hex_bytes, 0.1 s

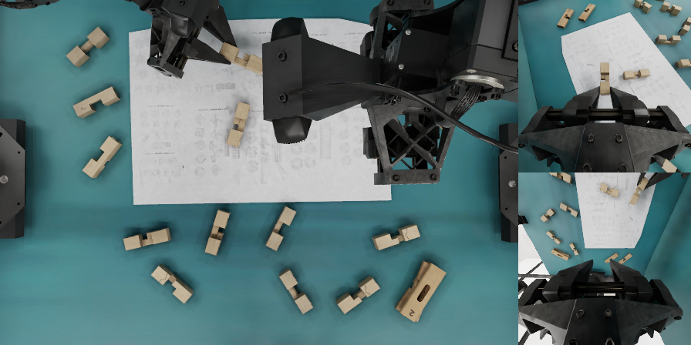R 123 434 74, 1 100 -1, -2 1 100, 36. L -50 643 198, 67 68 -30, -40 -1 -91, 18. Camera 698, 0 100 2, 100 0 0

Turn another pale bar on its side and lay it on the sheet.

8008008008008008007237F18008178037FB7F4FFF
